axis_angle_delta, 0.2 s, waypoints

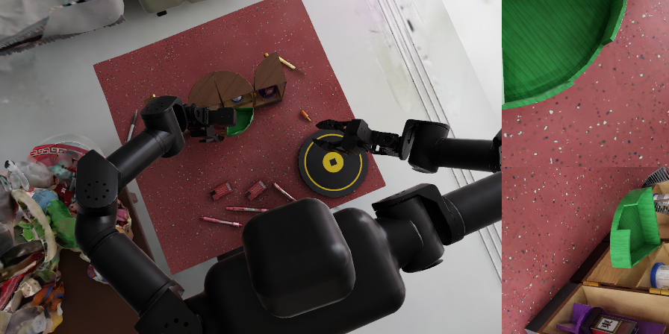R 305 -251 143, 53 63 -57, 76 -64 0, 39. L 432 30 111, -13 -32 -94, -92 40 -1, 23. Camera 138 42 1349, 12 -5 -99, -38 -92 0

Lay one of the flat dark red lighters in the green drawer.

right position: 0.0 0.0 0.0; gripper: 3.9
left position: -1.0 1.9 3.0; rotation: 0.29 0.19 0.94 2.7; gripper: 2.7
